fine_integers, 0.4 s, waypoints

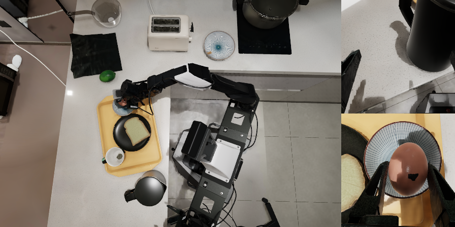R 533 -64 106, 58 31 -75, 47 -89 -1, 42. L 146 335 156, 92 1 -40, 1 -100 -2, 101. Camera 237 52 1011, 7 -16 -98, -92 -40 0
53285,-6404,10562,-27091,-6641,-10103,4224,14617,33545,15557,-26062,89,-17159,10100

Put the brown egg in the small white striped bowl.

54374,-5310,10303,-27065,-6536,-10231,3631,14617,33545,15558,-26062,89,-17160,10100
